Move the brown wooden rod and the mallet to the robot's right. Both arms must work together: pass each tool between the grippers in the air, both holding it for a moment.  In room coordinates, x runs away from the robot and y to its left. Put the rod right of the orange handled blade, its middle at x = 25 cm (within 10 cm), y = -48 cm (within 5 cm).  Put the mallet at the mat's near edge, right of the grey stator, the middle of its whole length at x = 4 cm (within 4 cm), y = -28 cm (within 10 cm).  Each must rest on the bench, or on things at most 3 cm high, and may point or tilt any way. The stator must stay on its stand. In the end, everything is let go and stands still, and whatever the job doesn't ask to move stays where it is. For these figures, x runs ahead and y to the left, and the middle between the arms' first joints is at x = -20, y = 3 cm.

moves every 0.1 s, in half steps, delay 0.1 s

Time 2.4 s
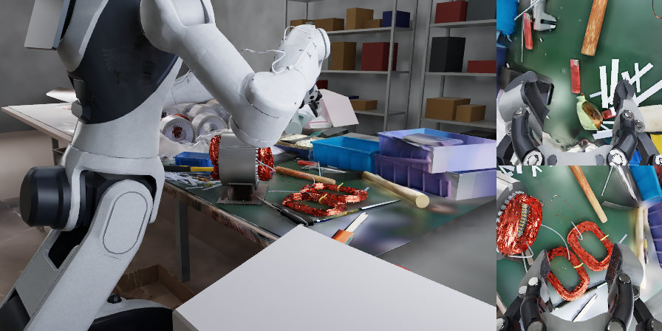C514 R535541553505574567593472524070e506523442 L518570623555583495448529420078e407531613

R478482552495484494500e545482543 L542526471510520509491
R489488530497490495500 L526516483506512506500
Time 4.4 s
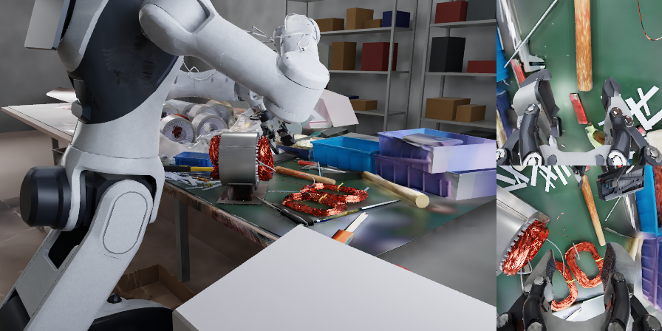C514 R528536568498578563586469541059e520514455 L531578614545589492430529435056e424518617

L499520504501498504500
L500536506504496508500
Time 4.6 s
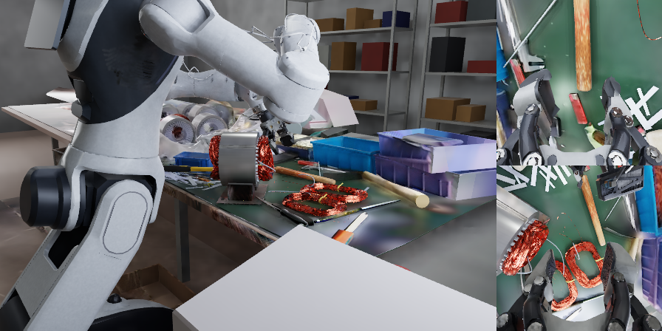C514 R528536568498578563586469541059e520514455 L530579614544590492430529434056e424518617

L502556507507494511492
L504568508510492514492
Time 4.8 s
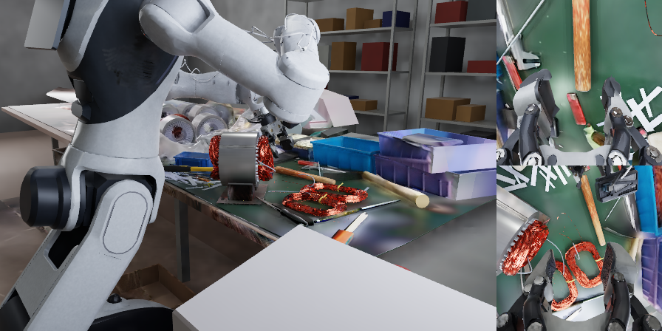C514 R528536568498578563586469541059e520514455 L531585615541591496431528433053e427518615

L503558505509492511495
L506540500503496505500
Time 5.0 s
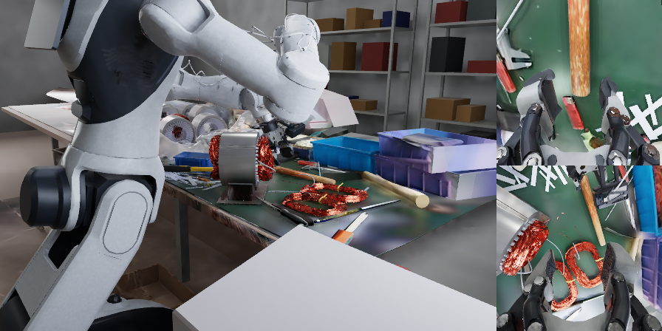C514 R528536568498578563586469541059e520514455 L531591616537593500432527432048e430517612

L510532503e523486488
L511532504
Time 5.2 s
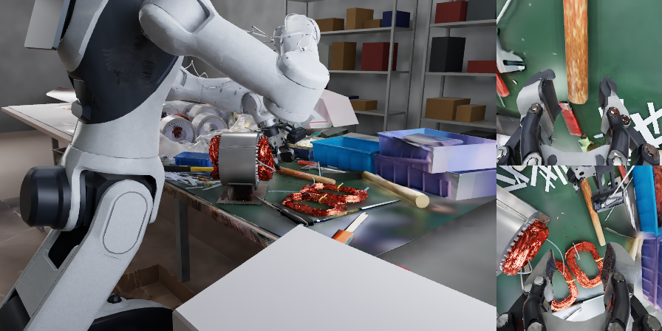C514 R528536568498578563586469541059e520514455 L532595616537593499432526432048e432516610

L511532504
L508520500502500501489
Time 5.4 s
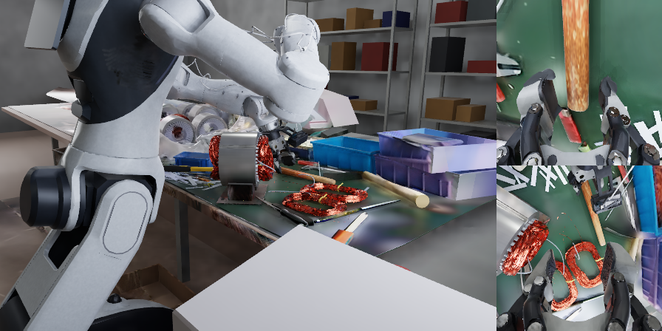C514 R528536568498578563586469541059e520514455 L533598616537593500432526432048e435515608

L504508501502500501489
L504502501500500500485
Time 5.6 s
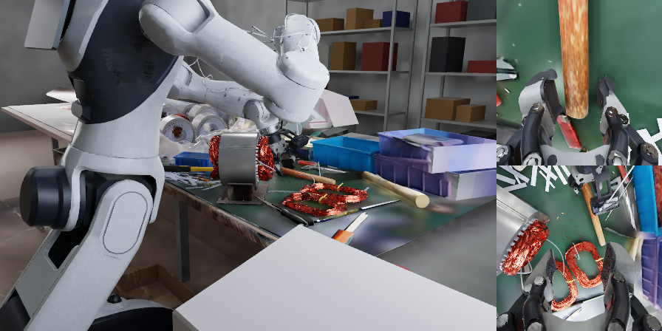C514 R528536568498578563586469541059e520514455 L533599616536593500432526432039e436515607

L504502499500500500491
L504502499500502500465
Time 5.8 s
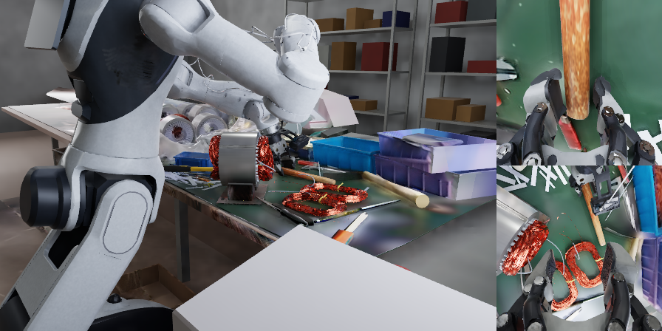C514 R528536568498578563586469541059e520514455 L533599616536593500432526432031e437514607

L503500499500502500469
L501500498500500500471
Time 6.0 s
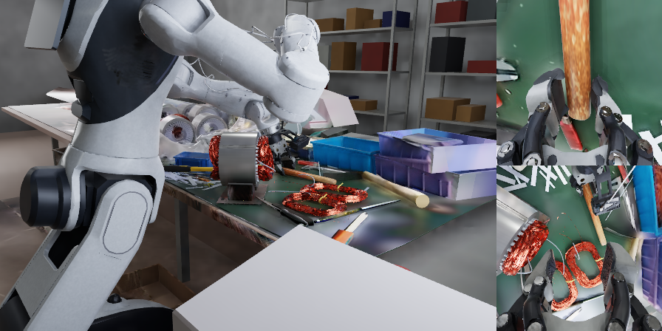C514 R528536568498578563586469541059e520514455 L533599616536593500431526432029e437514606

L501500498500500500472
L501500498500500500472
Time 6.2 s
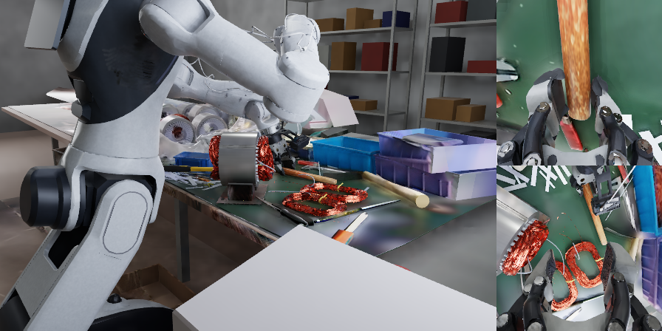C514 R528536568498578563586469541059e520514455 L533599616536593500431526432029e437514606

L499486496
L496472492
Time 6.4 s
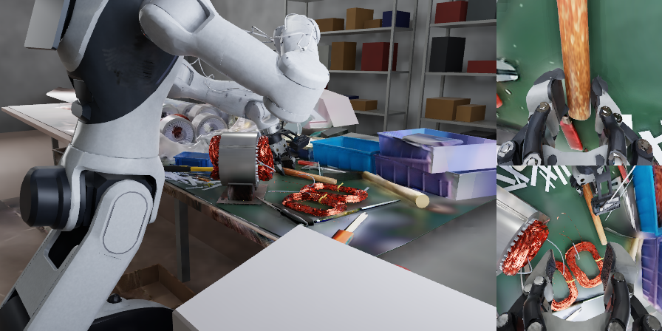C514 R528536568498578563586469541059e520514455 L533599616535594500431526432029e436514607

L494448492
L492434491
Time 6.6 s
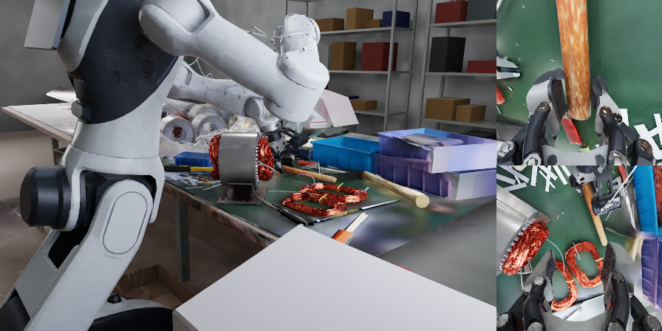C514 R528536568498578563586469541059e520514455 L532595615535594501431526432029e434515609

L489424488502504494490
L485420487502508492490
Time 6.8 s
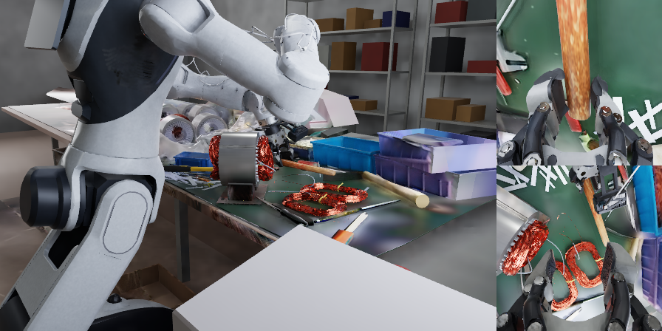C514 R528536568498578563586469541059e520514455 L531587614536593501431527433029e430516613

L473414485506514487490e443498556
L466408487510520482490e433492561
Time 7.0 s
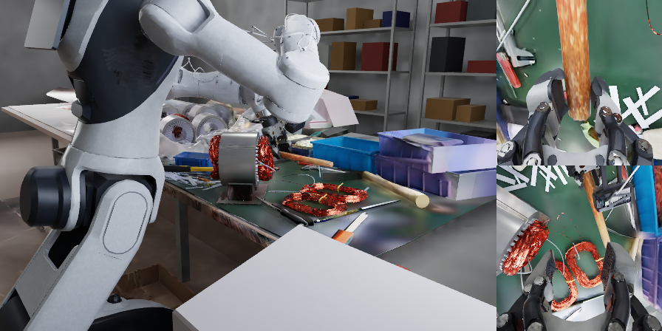C514 R528536568498578563586469541059e520514455 L527577613541591501429532438029e423516620

L458408487514522483490
L457408483512522483490
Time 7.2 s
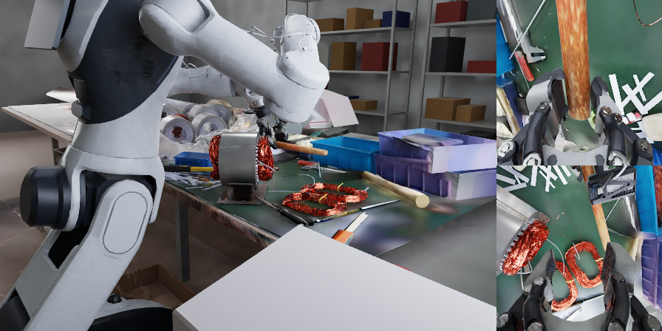C514 R528536568498578563586469541059e520514455 L524570612544590502427538443029e418515623

L459406483510524482490
L458406487512522483490
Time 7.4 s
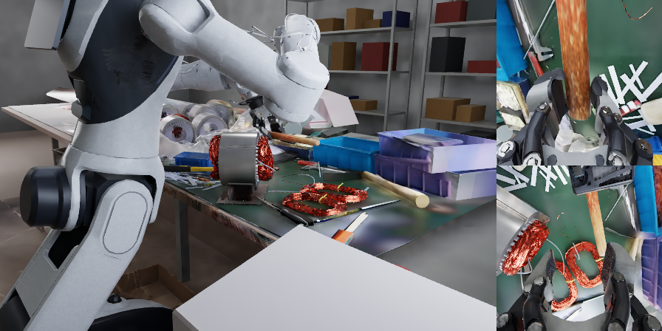C514 R528536568498578563586469541059e520514455 L520561610550587501425544451029e412514628

L460406488512520481490
L459406485512522481490
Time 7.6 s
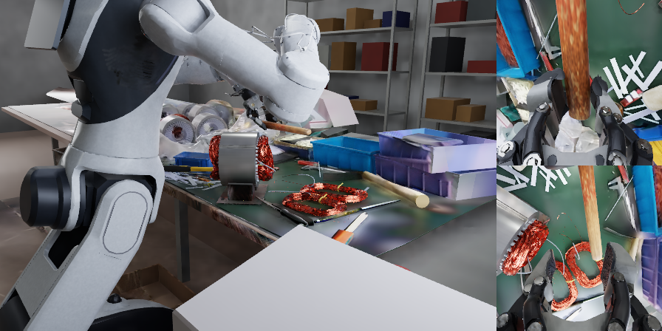C514 R528536568498578563586469541059e520514455 L515552609555583501424551459029e406512631

L475442492507514490490e466470527
L492478498e490480514
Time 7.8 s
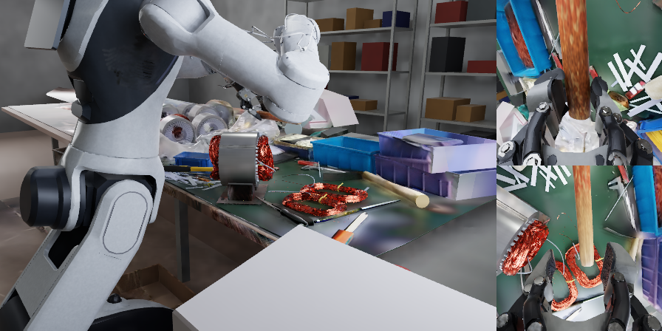C514 R528536568498578563586469541059e520514455 L512545608559581500424555464029e403510634

L499496502
hold
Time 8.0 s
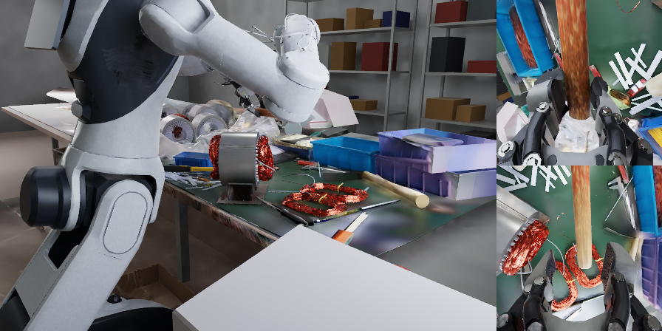C514 R528536568498578563586469541059e520514455 L512545608559581500424555465029e403508635

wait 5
R502512513497498497500
R503520524495496496500
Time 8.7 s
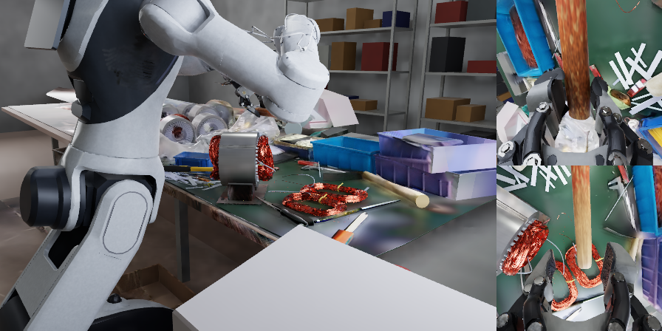C514 R529537568499578562586469541059e520514456 L512545608559581500424555465029e402508635

R499518525
R500516519498498499488
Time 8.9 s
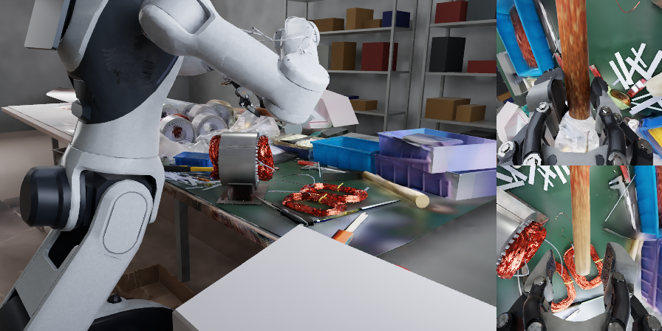C514 R529539571498579561585469542059e520515458 L512545608559581500424555465029e402508635

R501516517498498499488e508492509
R499514516500498500492e508488507
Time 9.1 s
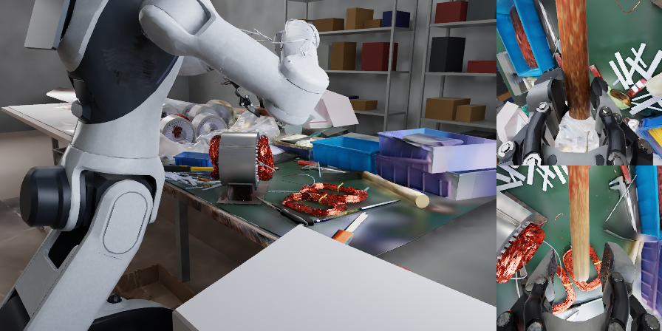C514 R529541573497580561585470543049e521515460 L512545608559581500424555465029e402508635

R503512511
R502512507
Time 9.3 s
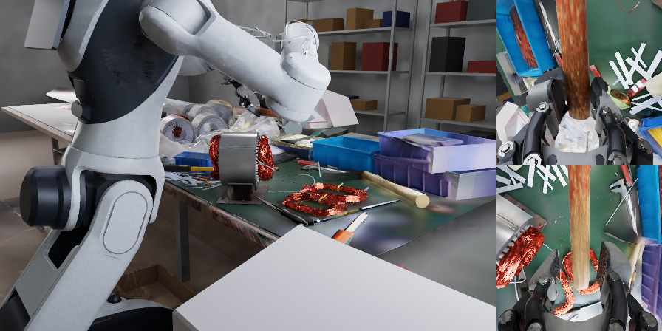C514 R529542574498580561585469543047e522514460 L512545608559581500424555465029e402508635

R499510510
R497510510
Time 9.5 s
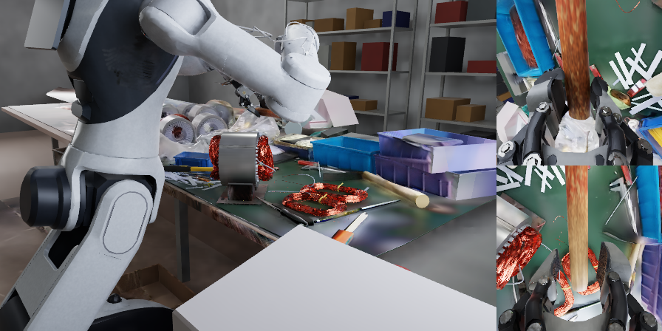C514 R530543575498580561585469543047e522514461 L512545608559581500424555465029e402508635

R497510510498498499500
R498510508
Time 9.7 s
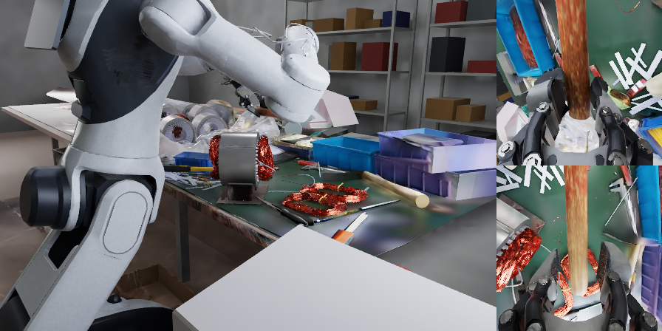C514 R529544575498580560585469543047e521515462 L512545608559581500424555465029e402508635

R498504506500498500460e506492502
R499500502500500500460e505490497
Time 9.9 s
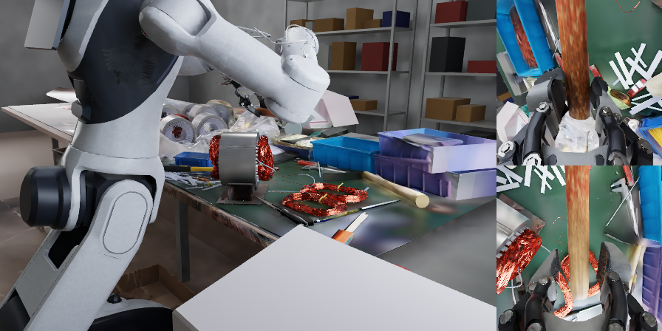C514 R529545576497580560584470544034e522515462 L512545608559581500424555465029e402508635

R503500499499500497467
R501500498501500498477
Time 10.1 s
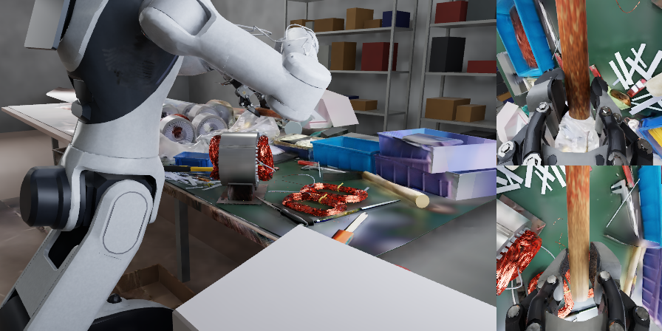C514 R529545576497580560584470544024e522514462 L512545608559581500424555465029e402508635

R501500498500500500477
R500500500500500500477
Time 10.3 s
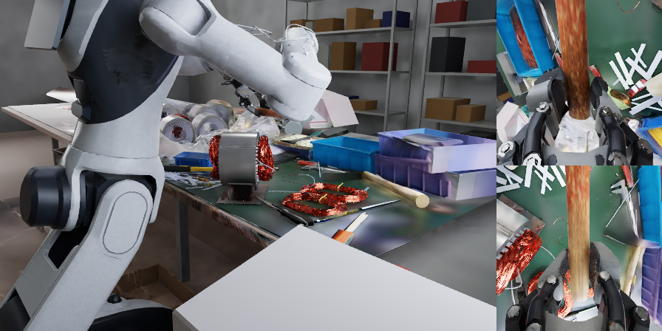C514 R529544576498580560584469544024e522514462 L512545608559581500424555465029e402508635

R502500501
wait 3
L500500500500500500530
L500500500500500500530
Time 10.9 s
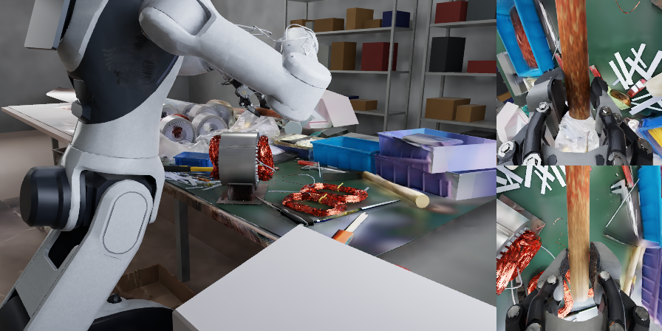C514 R529545576497580560584469544024e522514462 L512545608559581500424555465032e402508635

L500500500500500500525
L500500500500500500507
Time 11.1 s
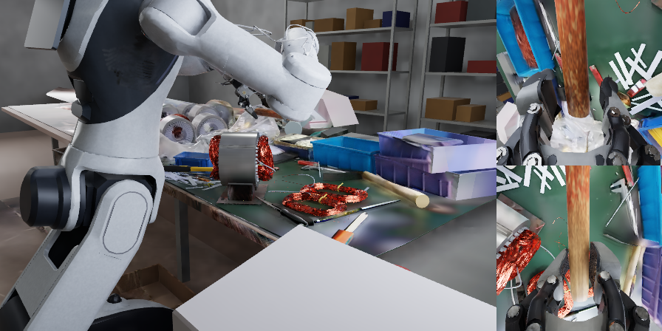C514 R529545576498580560584469544024e522514462 L512545608559581500424555465056e402508635

hold
hold
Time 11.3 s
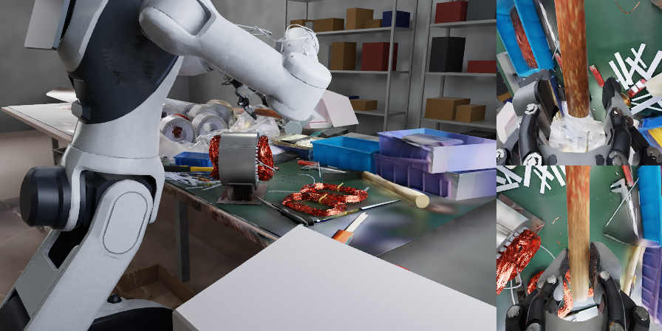C514 R529545576498580560584469544024e522514462 L512545608559581500424555465057e402508635

hold
R507502483 L491488503
R519504466 L479476508
R531508447499506502490 L469464511
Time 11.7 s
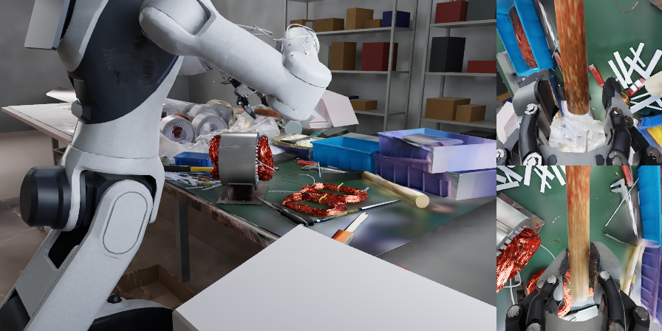C514 R531545573498580560584469544024e522513459 L510543609559581500424555464057e401507636

R536510438499510504490 L465458512
R536512438499510502490 L467458513e468462522
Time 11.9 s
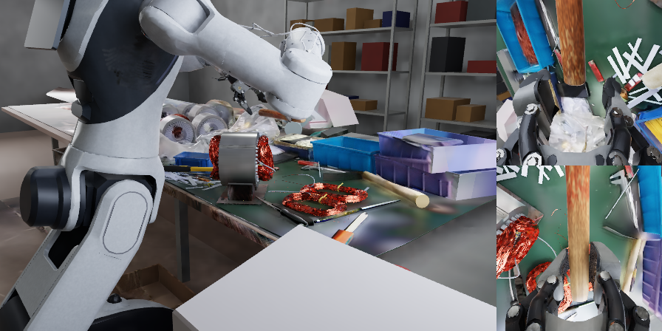C514 R535545567499580560586470542024e521511453 L506539610559581500424555464057e398505638

R534514437499514504490 L476482509498496499500e476468518
R535516435500518506490 L482504503496492501500
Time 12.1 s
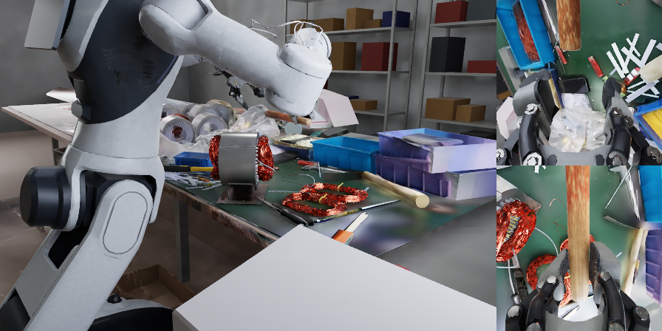C514 R538547561501580560588470538024e519509447 L504536612559580500425555463057e395502639

R535516433500520506490 L482518497494494505500
R522514455499514504490 L488514498497496503500
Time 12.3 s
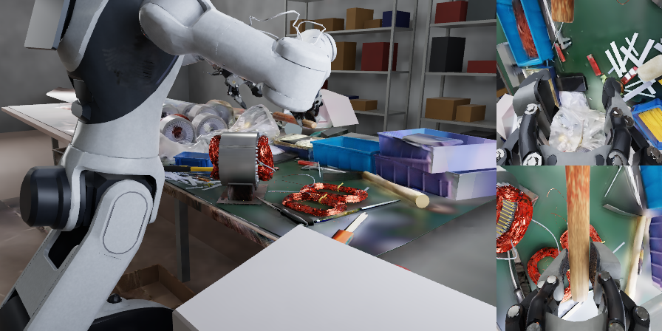C514 R542548555503579561591472531024e518506442 L503537611559581500426554460057e394501640

R522514455499514504490e482488465 L484520499494492505500
R527514446502518507490e478478457 L475530499489486507500
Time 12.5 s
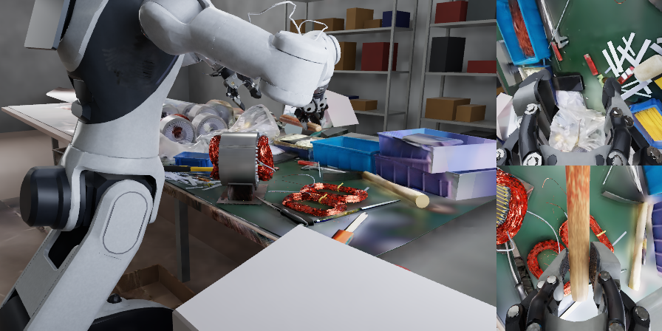C514 R544549551505579560592473528024e516504437 L502538611558582500426552457057e393502640

R538518432500522508490 L468536501489484507500
R522514455498514506490 L479524500492490504500
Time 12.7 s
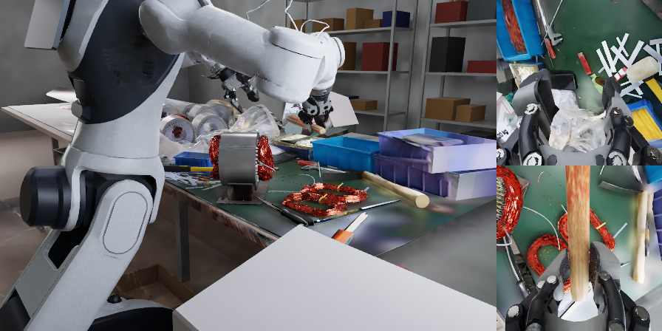C514 R548550545507579560595476520024e514501434 L499542612556583501428549450057e392503639

R524512455499514504490 L477524499492492506500
R529514446501518504490 L475526501489488507500
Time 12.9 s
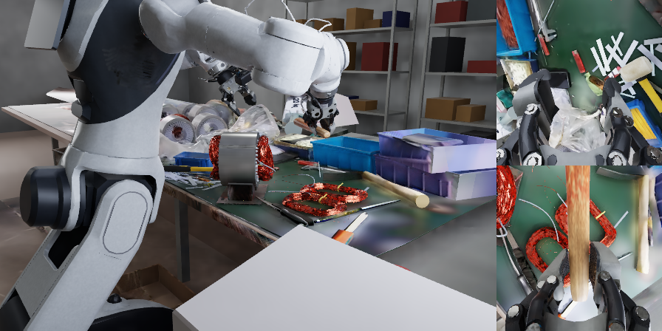C514 R549551541509579560596477516024e512497430 L497544611555584500429546447057e390503639

R538518430498522506490 L470532501489484507500
R523514453498514506490 L479522500492490504500
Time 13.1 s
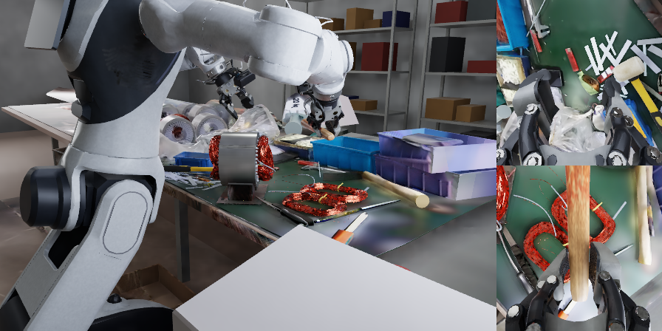C514 R553552535512579560597479509024e511493427 L494547612553585500431543441057e388504639

R526512451499514504490 L479522500492490504500e484494504
R530512444501518504490 L475526501490486505500e482494503
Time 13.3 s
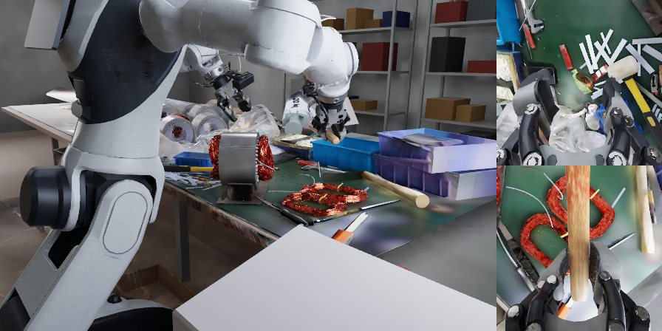C514 R555553531513579560598480505024e509488425 L492548612552585500433540438057e386504639

R539520428498522506490 L469532499489486507500
R523516453498514506490 L480524498492490506500
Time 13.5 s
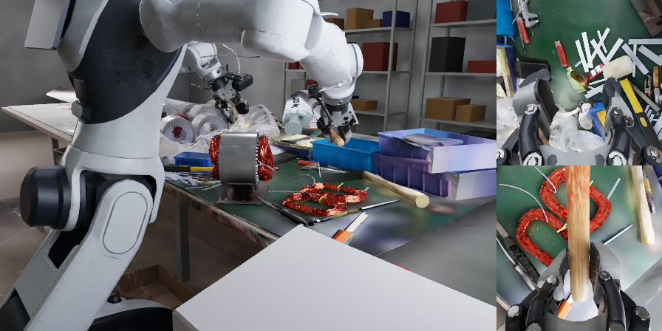C514 R559554525516579559598482498024e508484423 L490551612550587499436537433057e385503639

R523516453498514506490 L480524498492490506500
R529516446500518506490 L475528501490486505500
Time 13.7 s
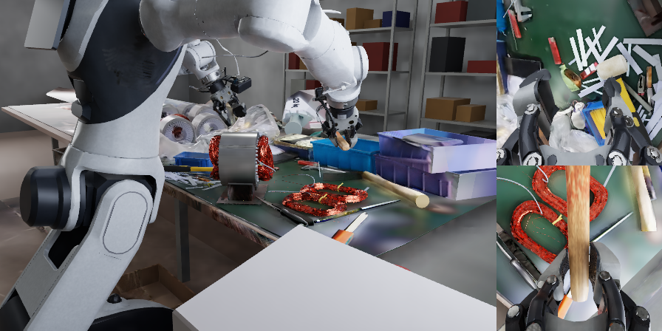C514 R561556521517580558598484494024e507480422 L488553612549587499438534429057e383504639

R539520428498522506490 L468534503489484507500
R526514451499516504490 L477522499492490504500
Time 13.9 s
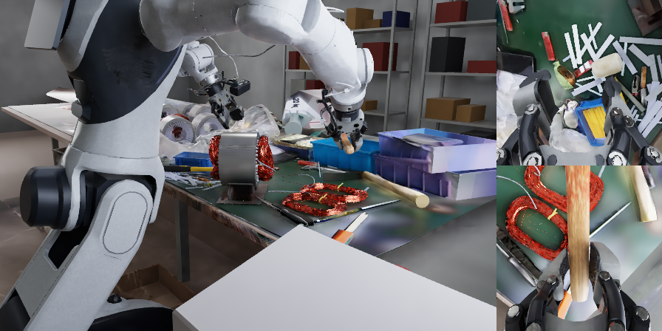C514 R565557514520580557598486486024e506477421 L485557613547588498441530425057e381504639

R524518451499516504490 L480522498492490504495
R527522446500520506490 L475526499490486505495
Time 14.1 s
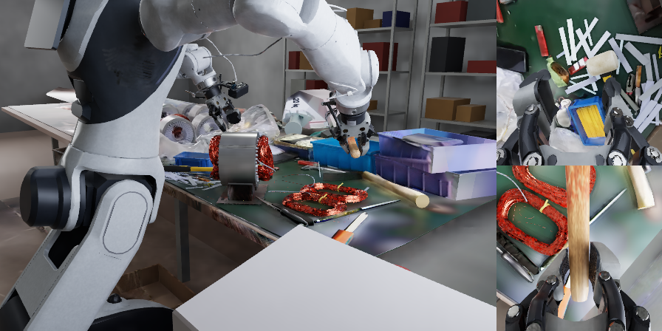C514 R567558511521580556597487482024e506475421 L483558613546589498444527422056e379504638

R534530431498526508490 L471532499487484507500
R522520455499516504490 L479520500492490504500
